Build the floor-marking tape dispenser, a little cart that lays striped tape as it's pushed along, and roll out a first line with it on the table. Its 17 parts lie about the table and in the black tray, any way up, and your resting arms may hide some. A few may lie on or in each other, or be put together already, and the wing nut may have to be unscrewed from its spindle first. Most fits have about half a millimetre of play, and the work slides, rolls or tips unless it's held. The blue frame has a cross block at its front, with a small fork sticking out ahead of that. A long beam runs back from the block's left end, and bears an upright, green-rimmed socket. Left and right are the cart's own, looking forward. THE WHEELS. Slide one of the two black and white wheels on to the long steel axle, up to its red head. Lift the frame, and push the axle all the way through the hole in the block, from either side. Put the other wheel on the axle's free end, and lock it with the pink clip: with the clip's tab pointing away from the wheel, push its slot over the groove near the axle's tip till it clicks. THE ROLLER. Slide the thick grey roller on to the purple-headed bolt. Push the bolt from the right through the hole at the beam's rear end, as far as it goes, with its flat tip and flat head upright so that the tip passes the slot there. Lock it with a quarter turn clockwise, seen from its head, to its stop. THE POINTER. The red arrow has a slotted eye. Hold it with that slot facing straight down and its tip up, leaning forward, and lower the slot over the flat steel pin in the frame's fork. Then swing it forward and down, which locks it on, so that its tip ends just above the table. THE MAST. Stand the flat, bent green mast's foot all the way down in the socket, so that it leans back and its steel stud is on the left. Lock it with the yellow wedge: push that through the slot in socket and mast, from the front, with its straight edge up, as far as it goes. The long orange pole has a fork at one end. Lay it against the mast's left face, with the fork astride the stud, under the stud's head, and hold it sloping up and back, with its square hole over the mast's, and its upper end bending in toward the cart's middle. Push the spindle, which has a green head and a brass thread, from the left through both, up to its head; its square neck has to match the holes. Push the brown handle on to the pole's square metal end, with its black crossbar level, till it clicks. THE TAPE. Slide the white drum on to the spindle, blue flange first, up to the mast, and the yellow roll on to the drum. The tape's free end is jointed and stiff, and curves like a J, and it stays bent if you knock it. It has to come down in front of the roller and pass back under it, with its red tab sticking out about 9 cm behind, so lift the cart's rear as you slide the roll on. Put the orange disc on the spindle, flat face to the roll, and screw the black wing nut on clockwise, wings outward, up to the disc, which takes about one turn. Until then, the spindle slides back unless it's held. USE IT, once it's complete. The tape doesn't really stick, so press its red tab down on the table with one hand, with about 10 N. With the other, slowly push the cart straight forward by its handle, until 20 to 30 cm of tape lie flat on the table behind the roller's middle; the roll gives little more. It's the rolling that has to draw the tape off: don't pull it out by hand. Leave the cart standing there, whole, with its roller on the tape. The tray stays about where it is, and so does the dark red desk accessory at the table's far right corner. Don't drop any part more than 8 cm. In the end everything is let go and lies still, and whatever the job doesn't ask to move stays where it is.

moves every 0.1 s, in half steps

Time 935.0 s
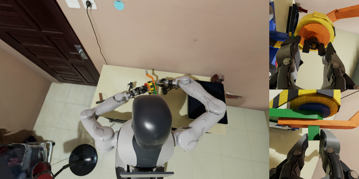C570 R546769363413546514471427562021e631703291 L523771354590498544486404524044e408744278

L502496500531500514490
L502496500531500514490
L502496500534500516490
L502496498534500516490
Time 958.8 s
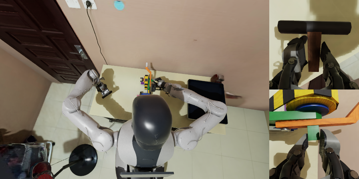C570 R538770373434547558508427567021e633705288 L428784346531593480422512438023e400691288

L553470545504466487490
L553468543501466485490
L551468541501468485490
L551470541502468487490e505494505
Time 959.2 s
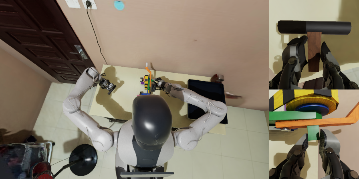C570 R538770373434547558508427567021e633705288 L439778355543590490442520421023e400692288

L551470541502466487490e505492503
L553470541502468487490
L555468540502468487490
L554468538501468485490
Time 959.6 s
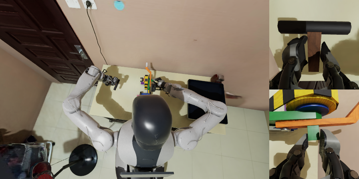C570 R538770373434547558508427567021e633705288 L448773362551586502462524411023e400692289

L554468538501468485490e502490502
L552470539502466487490e507484503
L552470539502468489490
L554470536502468487490
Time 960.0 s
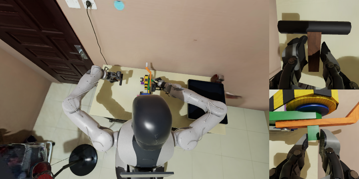C570 R538770373434547558508427567021e633705288 L460766372557580518492528404023e401690289

L556468538502468487490
L556466536502470487490
L556466538502470487490
L556468538500468488490e517482513
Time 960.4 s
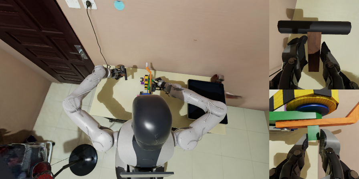C570 R538770373434547558508427567021e633705288 L470759381558574534519528406023e403688290

L558468536500468488490e519484515
L555470534502470487490
L556470536502470487490
L558470536500468488490
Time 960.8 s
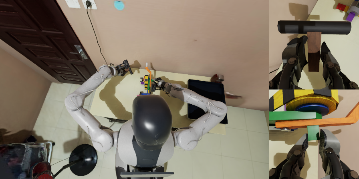C570 R538770373434547558508427567021e633705288 L480753389555568549544526414023e407686294

L559470533500468488490
L559470533502470487490
L560470535501470485490
L560470535499470486490e534514528
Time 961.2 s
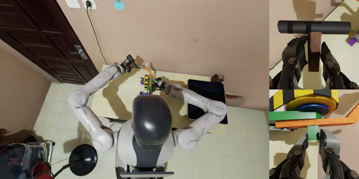C570 R538770373434547558508427567021e633705288 L491746398547563562566521428023e413686298

L558470536500468488490e539516531
L558470536501468485490
L560470535501470485490
L556470538500468488490
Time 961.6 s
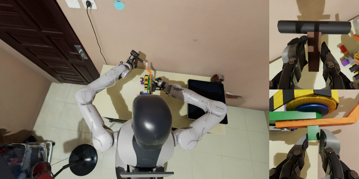C570 R538770373434547558508427567021e633705288 L501740406536558573583515447023e422688305

L556470538500468488490
L560470537501468485490
L558470538501468485490
L560470537502468487490
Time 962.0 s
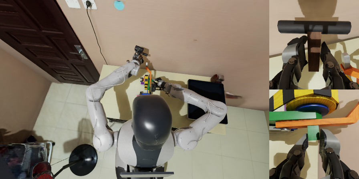C570 R538770373434547558508427567021e633705288 L511734414522555580595507469023e436689310

L556470536502470487490
L539482521500482492490
L528486519500484492490
L525486522498480492490
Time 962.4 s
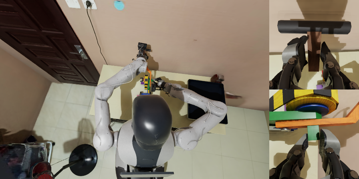C570 R538770373434547558508427567021e633705288 L516730419514554583598501483023e448690313

L534484518500484492490
L527486515501486494490
L515500503499490496490
L511508492500494498490
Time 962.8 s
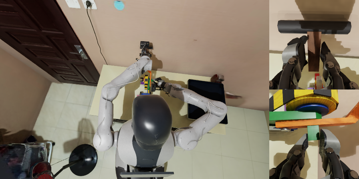C570 R538769373434547558508427567021e633705288 L521728421507553585600497493023e458691313

L508512488
L512512488500498498490
L510512488
L510512488500496498490
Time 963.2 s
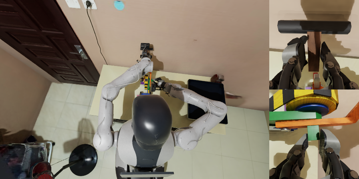C570 R538769373434547558508427567021e633705288 L522730419506553585600496496023e458693313

L508510490
L507506495
L506502497
L504500497
L504500497
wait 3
L503504495
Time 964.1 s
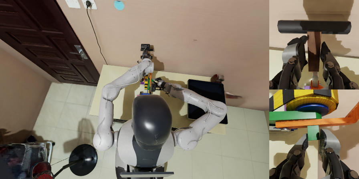C570 R538769373434547558508427567021e633705288 L523731418505553585600496497023e458693313

L504508491
L504512489
L500512490498500498490
L498510490
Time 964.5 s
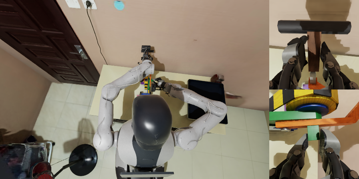C570 R538769373434547558508427567021e633705288 L524733416506553585600495496023e457694314

L498510490
L498508492
L498510492
L496510491
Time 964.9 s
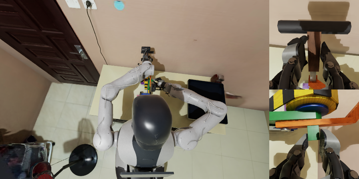C570 R538769373434547558508427567021e633705288 L524734414505553585600495496023e456695314

L498510492
L499506496
Le500490498
Le500490498
